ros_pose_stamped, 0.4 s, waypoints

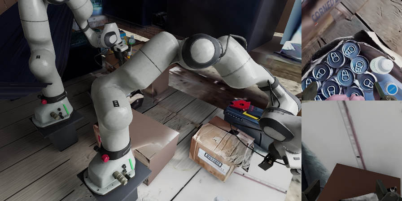R 486 -751 202, 29 22 -93, -96 7 -28, 88. L 521 272 325, 18 -10 -98, -71 -70 -5, 88. Camera -296 -744 921, 61 56 -56, 68 -74 0
right_pose: {position: {x: 0.4855, y: -0.7507, z: 0.2023}, orientation: {x: -0.683, y: 0.707, z: -0.020, w: 0.184}}
right_gripper: {position: 0.0878}
left_pose: {position: {x: 0.5210, y: 0.2716, z: 0.3251}, orientation: {x: 0.917, y: -0.385, z: 0.102, w: 0.013}}
left_gripper: {position: 0.0878}

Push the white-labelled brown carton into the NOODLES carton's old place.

right_pose: {position: {x: 0.5045, y: -0.7280, z: 0.0725}, orientation: {x: -0.669, y: 0.664, z: 0.065, w: 0.327}}
left_pose: {position: {x: 0.5211, y: 0.2717, z: 0.3253}, orientation: {x: 0.917, y: -0.385, z: 0.102, w: 0.013}}
left_gripper: {position: 0.0876}
